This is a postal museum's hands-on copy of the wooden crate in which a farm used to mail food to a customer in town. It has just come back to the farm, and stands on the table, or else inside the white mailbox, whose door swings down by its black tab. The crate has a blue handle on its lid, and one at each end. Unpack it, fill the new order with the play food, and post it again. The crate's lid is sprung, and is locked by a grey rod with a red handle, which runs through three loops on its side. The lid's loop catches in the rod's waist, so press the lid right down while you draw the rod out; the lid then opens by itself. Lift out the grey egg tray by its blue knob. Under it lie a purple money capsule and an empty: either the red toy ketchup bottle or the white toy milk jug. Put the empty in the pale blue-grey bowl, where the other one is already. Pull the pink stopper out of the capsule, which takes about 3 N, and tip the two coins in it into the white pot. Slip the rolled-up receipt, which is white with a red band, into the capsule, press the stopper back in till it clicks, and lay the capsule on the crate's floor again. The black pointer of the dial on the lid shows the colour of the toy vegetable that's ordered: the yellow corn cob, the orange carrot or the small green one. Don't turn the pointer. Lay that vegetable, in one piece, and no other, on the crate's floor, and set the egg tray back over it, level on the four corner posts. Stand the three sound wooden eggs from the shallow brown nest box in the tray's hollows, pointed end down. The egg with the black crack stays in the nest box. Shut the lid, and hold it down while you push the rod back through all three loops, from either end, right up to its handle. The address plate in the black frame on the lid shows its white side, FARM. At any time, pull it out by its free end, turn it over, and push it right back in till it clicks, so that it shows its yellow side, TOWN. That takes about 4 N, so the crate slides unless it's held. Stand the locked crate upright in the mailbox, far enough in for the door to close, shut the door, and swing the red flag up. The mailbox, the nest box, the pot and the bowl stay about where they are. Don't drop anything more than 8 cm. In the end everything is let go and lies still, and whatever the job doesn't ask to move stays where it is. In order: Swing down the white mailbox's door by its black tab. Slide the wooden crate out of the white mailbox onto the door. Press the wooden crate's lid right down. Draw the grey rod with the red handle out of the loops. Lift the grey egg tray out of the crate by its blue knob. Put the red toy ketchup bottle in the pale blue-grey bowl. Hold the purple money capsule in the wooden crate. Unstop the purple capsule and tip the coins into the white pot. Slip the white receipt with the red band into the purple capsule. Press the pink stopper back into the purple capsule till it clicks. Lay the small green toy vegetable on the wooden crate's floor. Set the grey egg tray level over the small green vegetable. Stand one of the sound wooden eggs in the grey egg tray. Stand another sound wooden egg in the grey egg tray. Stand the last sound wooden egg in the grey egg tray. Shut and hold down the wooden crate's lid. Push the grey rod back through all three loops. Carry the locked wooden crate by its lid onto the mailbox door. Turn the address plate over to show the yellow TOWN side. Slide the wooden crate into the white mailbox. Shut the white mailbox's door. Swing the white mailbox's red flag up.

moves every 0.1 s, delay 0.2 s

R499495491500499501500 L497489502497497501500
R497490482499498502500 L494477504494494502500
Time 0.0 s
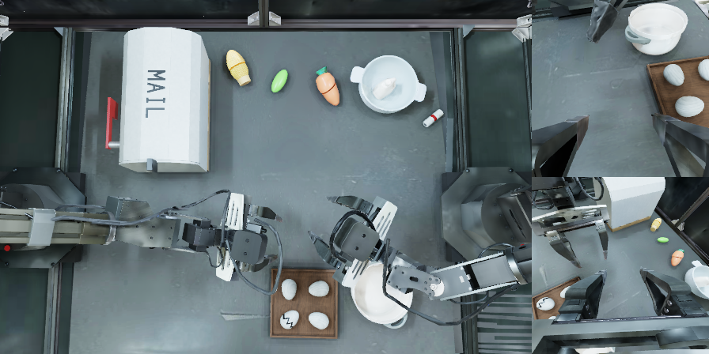C583 R525678256432558545548489587062 L509693244580559491516494598062

R495482469499496504500 L491464505491491502500
R492476460498495505500 L490457506491490502500
R492476461498495505500 L492458506491490501500
R492475462498495506500 L493458506491490500494
R492474460498495506500 L494457506490490500494
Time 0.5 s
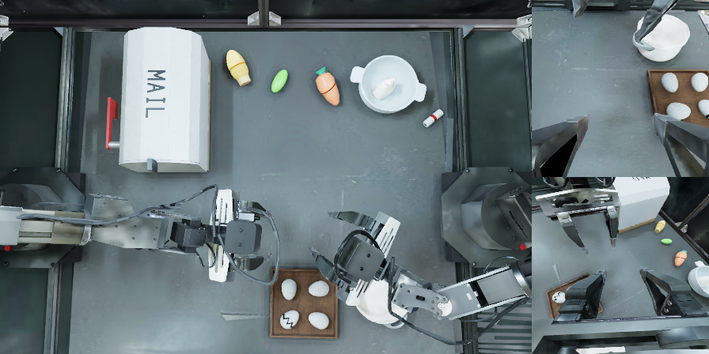C583 R525674247430557542546491589062 L504684246578562493504506600062

R492475461498495506500 L494458507491490500500
R493476460497495505500 L493461507491490501500
R493476459497495505500 L491464508490489502500
R493478464498496504500 L492470507492491502500
R494479465498496504500 L490472508491489503500
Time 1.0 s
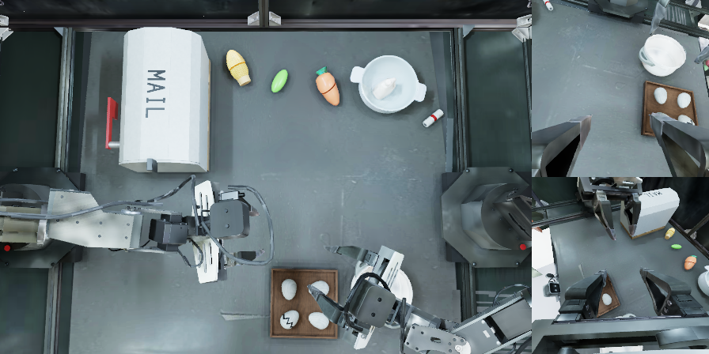C583 R522664231423553536540496592062 L498669248576565496486522596057

R494478465498496505500 L487474510490487505500
R494479466498496505500 L484476512489486507495
R495482470498496504500 L482479513489485508495
R496486477499497503500 L482483512490485509495
R497488483499498503500 L482486513490485510500
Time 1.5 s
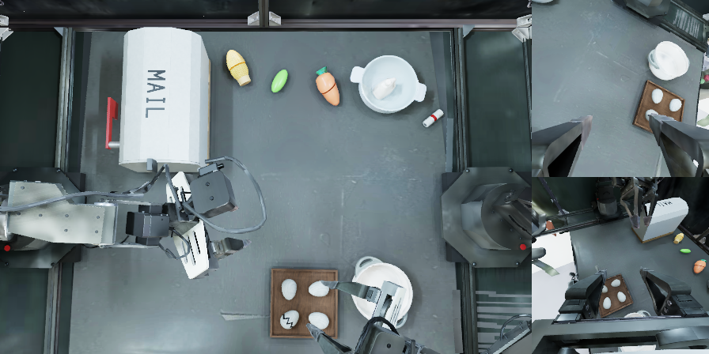C583 R520657220419550532536499593062 L492661251569572499466534588054

R498491488499498502500 L481490512491486510500
R498493491 L481492513491485510500
R498494492 L481493512492485510500
R499494493 L482493512492485511500
R499494493 L482493512493485511495
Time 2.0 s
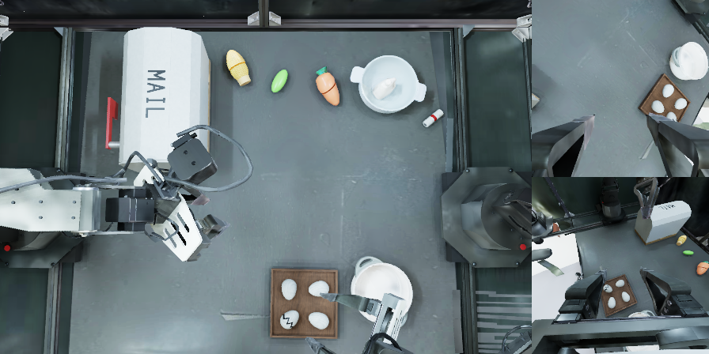C583 R520655217418549530535500594062 L482659256555583502440538570050

R499494493 L482494513493485511495
R499494493 L482495512493484511500
R499494493 L482495512494484511500
R499494493 L482496512494484512500
R499496496 L482497512494484512500
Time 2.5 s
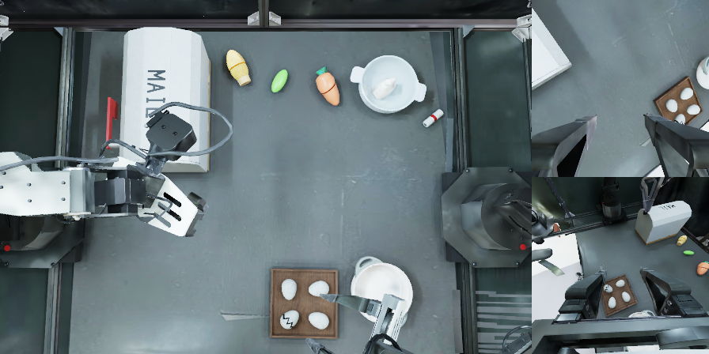C583 R520655216418549530535500594062 L472659261538593502418532548046

R499498498 L482498513494484512500
L481498512495484513500
L481499513495484513495
L480500513495484513495
L480504514496485513500
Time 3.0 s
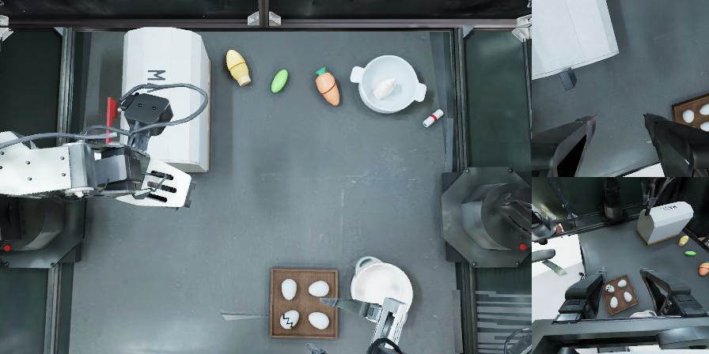C583 R520654215418549529534501594062 L463659265518598500404518523045

L479507514496485512500
L486512512497489509500
L491516510499494506500
L495517507499497504500
L497516506
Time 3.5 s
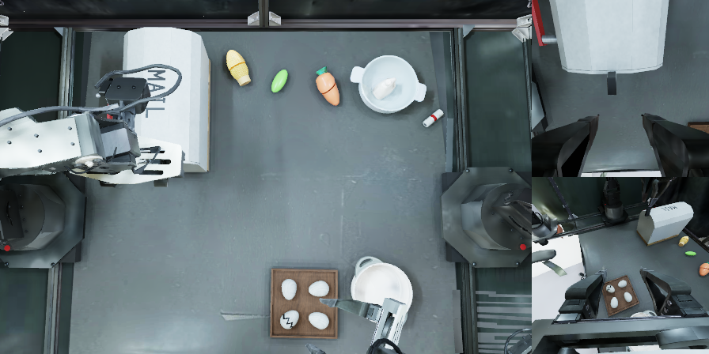C583 R520654215417548529534501594062 L454663271501600496400501501042

L499514506
L499512506
L499511505
L500509505
L500509505
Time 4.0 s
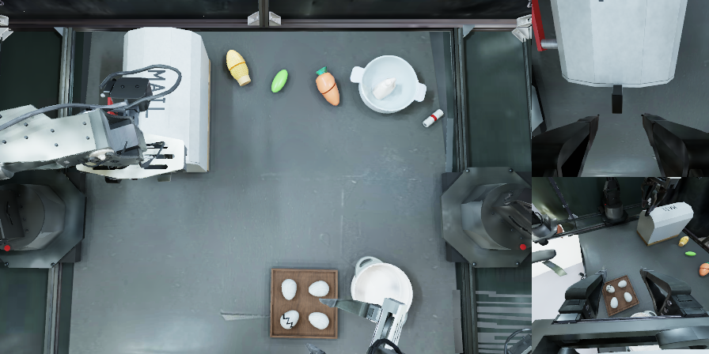C583 R520654215417548529534501594062 L454668272500600495400500499042

L500509505
L499507504
L499504503
L499502502
L500502502
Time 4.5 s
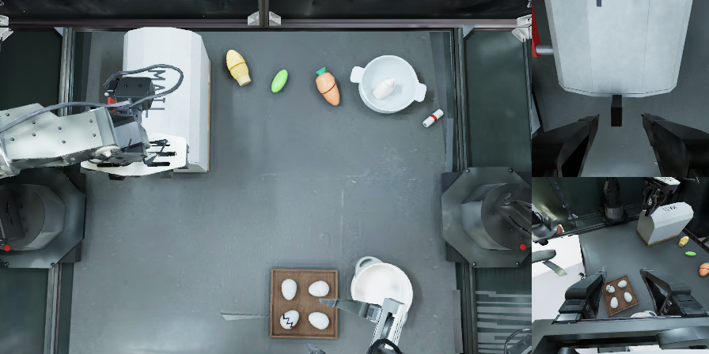C583 R520654215417548529534501594062 L454670274500600495400500499042

L500502502
L499501502
L499501502
L499501502
hold
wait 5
